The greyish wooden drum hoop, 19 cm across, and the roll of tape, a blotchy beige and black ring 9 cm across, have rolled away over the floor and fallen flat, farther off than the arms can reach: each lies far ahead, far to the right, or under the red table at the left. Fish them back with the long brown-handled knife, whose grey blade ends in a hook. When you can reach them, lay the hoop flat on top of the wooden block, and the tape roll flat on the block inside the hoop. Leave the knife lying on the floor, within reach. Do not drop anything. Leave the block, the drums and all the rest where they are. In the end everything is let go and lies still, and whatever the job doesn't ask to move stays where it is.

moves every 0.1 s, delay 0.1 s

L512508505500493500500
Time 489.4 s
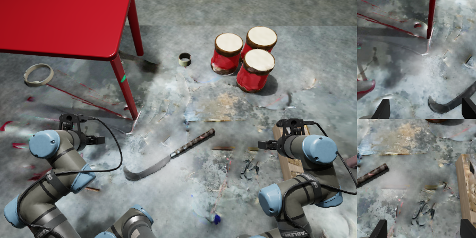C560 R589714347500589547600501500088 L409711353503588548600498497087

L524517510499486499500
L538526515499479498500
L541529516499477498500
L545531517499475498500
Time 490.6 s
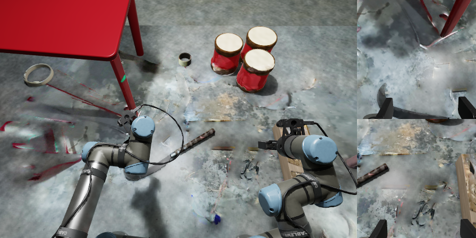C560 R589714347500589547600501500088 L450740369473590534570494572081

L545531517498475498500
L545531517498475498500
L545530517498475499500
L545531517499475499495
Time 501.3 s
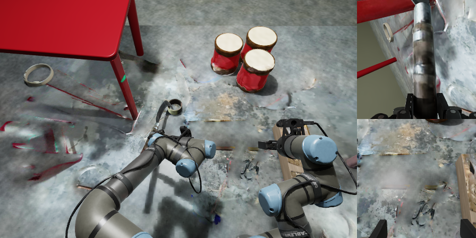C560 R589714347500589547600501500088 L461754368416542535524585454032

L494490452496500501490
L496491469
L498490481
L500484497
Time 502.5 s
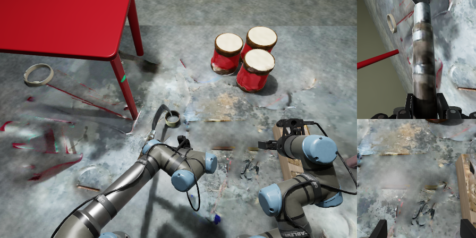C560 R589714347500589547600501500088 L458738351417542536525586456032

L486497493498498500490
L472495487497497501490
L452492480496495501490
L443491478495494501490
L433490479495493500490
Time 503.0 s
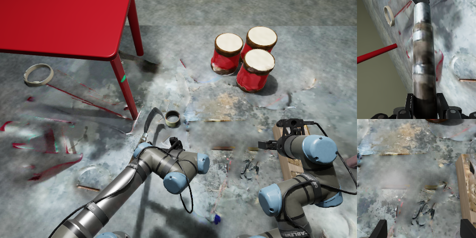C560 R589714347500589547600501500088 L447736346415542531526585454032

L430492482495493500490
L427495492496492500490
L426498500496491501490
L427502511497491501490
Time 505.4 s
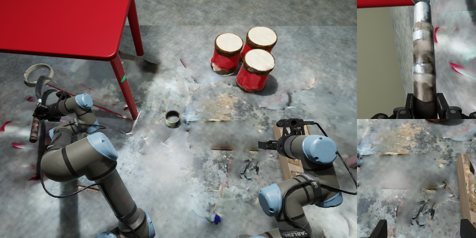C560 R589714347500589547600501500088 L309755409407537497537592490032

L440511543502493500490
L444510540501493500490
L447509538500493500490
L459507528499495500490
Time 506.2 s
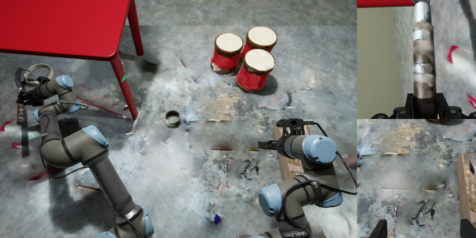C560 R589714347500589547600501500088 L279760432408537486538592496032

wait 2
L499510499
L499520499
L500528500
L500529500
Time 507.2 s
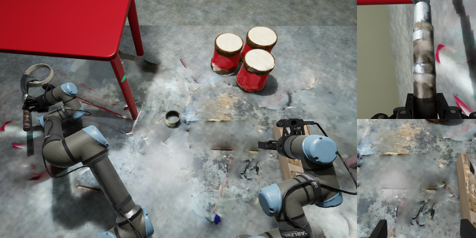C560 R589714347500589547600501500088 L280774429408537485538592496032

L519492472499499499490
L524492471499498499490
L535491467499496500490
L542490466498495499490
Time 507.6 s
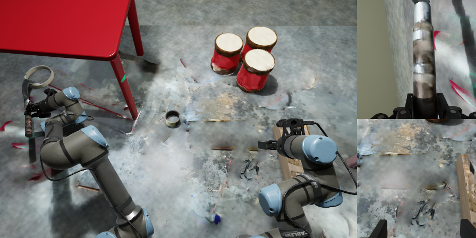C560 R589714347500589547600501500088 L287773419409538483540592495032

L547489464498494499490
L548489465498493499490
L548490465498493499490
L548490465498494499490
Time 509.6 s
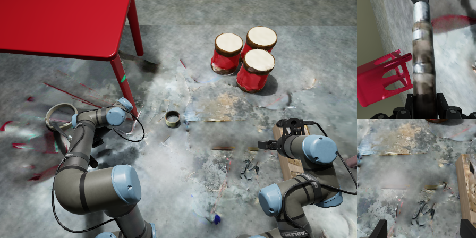C560 R589714347500589547600501500088 L378758360426542447549587499032

L554491476498495498490
L555491476498495498490
L555493476499496498490
L555493476499496498490
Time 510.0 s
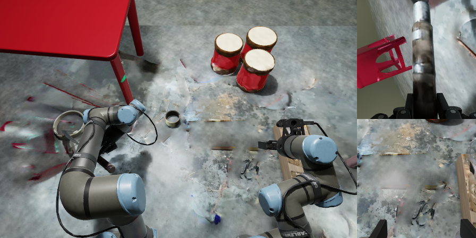C560 R589714347500589547600501500088 L395756352430542442551586500032

L555495476499496499490
L556496477499496499490
L556497477500496500490
L556499477500496500490
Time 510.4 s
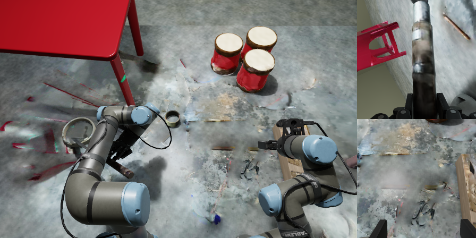C560 R589714347500589547600501500088 L417754343434543438553585502032

L556499478500496500490
L556500478500496500490
L557500479500497500490
L557500478499497500490
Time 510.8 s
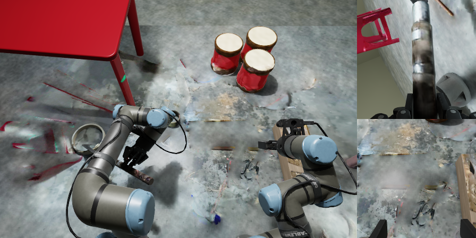C560 R589714347500589547600501500088 L438754334437543435553585505032

L556500480499497500490
L556499479499496500490
L557500480500496500490
L558500480500497500490
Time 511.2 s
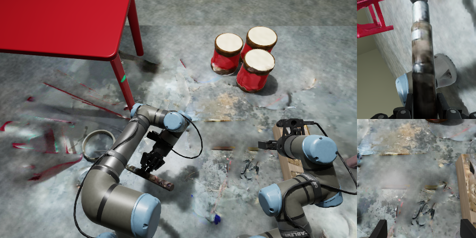C560 R589714347500589547600501500088 L458754327440543432552585507032

L557500481500497500490
L557499481499497500490
L553499482499497500490
L549500483
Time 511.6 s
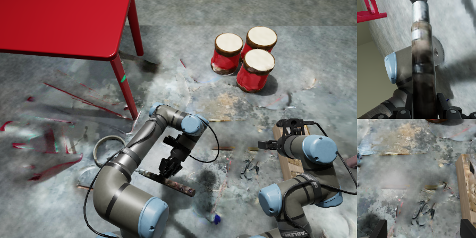C560 R589714347500589547600501500088 L478754320443543430552585509032

L536499487500498500490
L526498490
L507492497
L496486501
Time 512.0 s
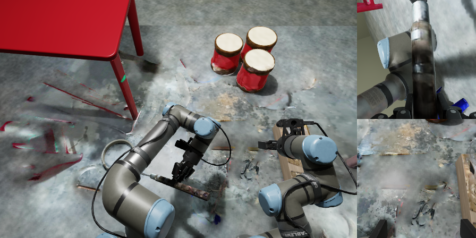C560 R589714347500589547600501500088 L491753315445543429552585511032

L497478500501500504490
L506472496503500507490
L509481495503500506490
L504492498501500503490
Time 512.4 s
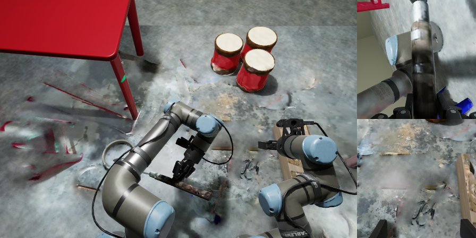C560 R589714347500589547600501500088 L491746315442542430548587513032

hold
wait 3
L485502501503500500490
L469505503506500501490
L447508506511499501490
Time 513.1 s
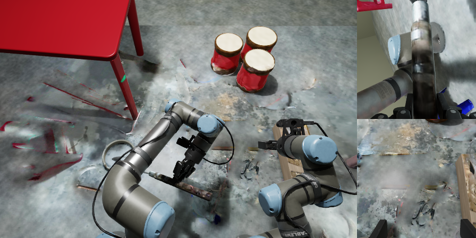C560 R589714347500589547600501500088 L489745315442543431547587515032

L437510508513498501490
R486506502499500500500 L428512509514498500490
R473512504498499500500 L427513510514499500490
R453521506496498499500 L426515510514499499490
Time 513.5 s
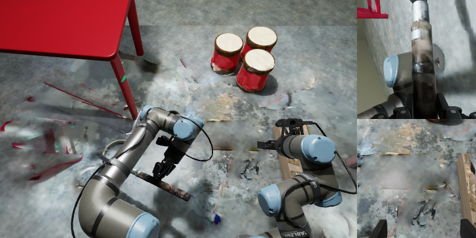C560 R587715348500589546600501500088 L466750318442552437545584529032

R445525508495498499500 L427516509514499498490
R436529509494498499495 L427518509513499497490
R435530509494498499495 L427518509513500497490
R434530509494498499493 L427519510513500497490
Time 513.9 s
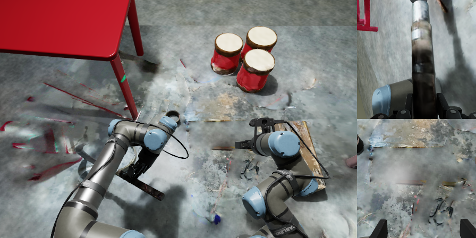C560 R567723351499591541600500502085 L439756322445564447547577543032

R434530510494498499500 L428519509513500497490
R434530510494498500495 L428521509512500496490
R433530510494498500500 L428521509512501496490
R433529509494498500500 L428521509512501496490
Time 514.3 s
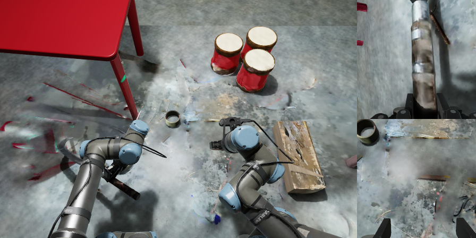C560 R543735354499594533600499505079 L413763326448574458551567555032

R433529509494498499500 L428521509513501496490
R433528509494497499500 L428522509512500496490
R433529510494497499500 L428522509512501496490
R433529510494497500494 L428522509512501495490
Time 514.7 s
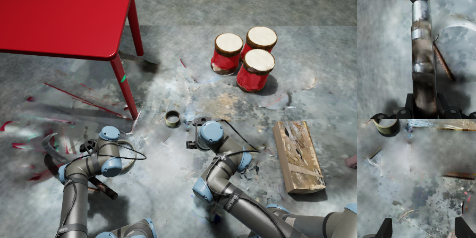C560 R521744357499596527600499507078 L390770329451582469554556563032

R433529509494498500494 L428522509512501495490
R433528509494498500492 L429523509512501495490
R432529509494498499500 L429523509512501496490
R433529510494498499500 L429523509512502495490
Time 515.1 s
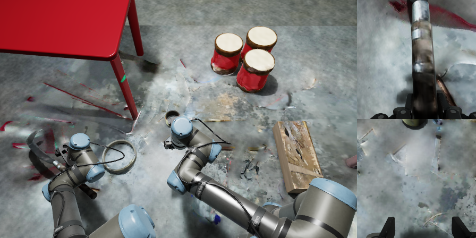C560 R494756362499598519599499511070 L361779334457589484559541570032

R432530509494498499500 L428523510512502495490
R433529509494498499500 L428523510512502495490
R432530509494498499500 L428522510513502495490
R433529509494498499494 L428522510513502495490
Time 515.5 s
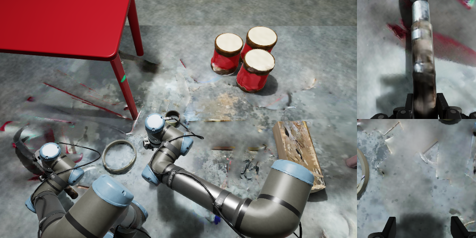C560 R470766365500599511599499514069 L335788338463593499563526574032

R434530509494498500494 L428522510512502495490
R436528508495498500492 L439528508512502495490
R439528508495498500500 L451534507512502494490
R450522506496498499500 L475538503510501494490
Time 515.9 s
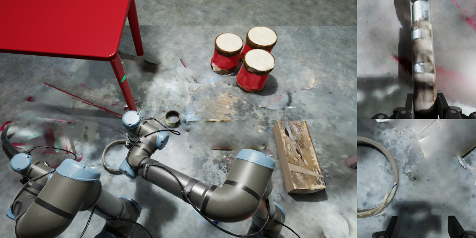C560 R446777369500600504599500516062 L311798341470594515566509575032

R460518505496498499500 L488535502507500495490
R479510502 L500527500503500498490
R491505501 L499519500
L499509500
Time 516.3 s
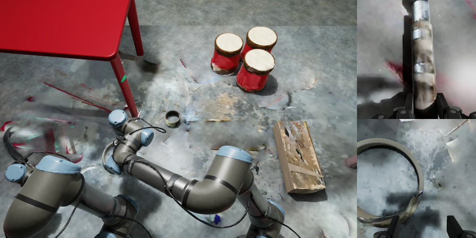C560 R433782371500600500598500518061 L307810342475594522566500575032

L500503500
hold
hold
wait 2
R499513504 L499499500501500500528
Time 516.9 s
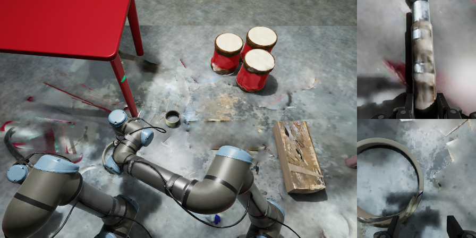C560 R433782371500600500598500518061 L307811342475594522566500575032

R499524509 L499499500501500500528
R498537514 L499499500500500500528
R498541515 L500499500500500500519
R498543513 L500500500500500500506
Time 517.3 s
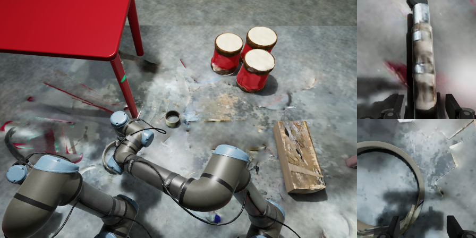C560 R433789373500600500598500518061 L307811342475594523566499575054

R499542512 L501500500
R499536507 L502484498
R500533505 L503467496
R500526501 L504448495
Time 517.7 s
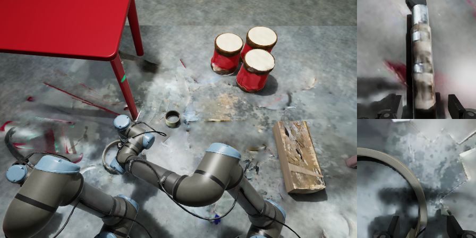C560 R432805378500600500598500518061 L307808342475594523567499575060

R500523501 L504443495
R500513500500500500460 L504451496
R500506500500500500460 L502463497
R500500500500500500460 L501483498
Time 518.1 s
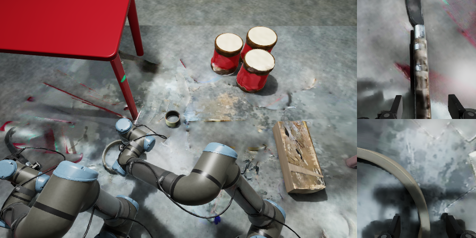C560 R432812378500600500598500518051 L309789341475594523567500575060

R500499500500500500460 L500492499
R500499500500500500471
R500499500500500500483
R500499500500500500487
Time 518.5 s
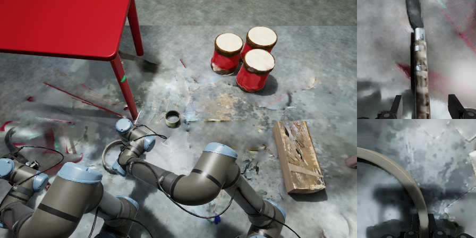C560 R432812378500600500598500518013 L309786340475594523567500575060

R500499500500500500487
R500499500500500500487
hold
R503484501
R506468501
R512446501
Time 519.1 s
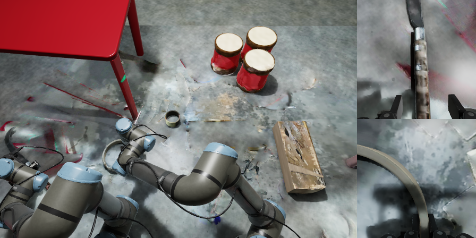C560 R433810378501600500598499518013 L309786340475594523567499575060

R516436500
R529433500
R540437500
R557453500
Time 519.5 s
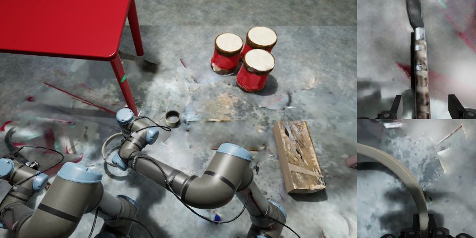C560 R441788378501600500598499518013 L309786340475594523567499575060

R565466500
R574483499
R575491499500501500490
R577499499
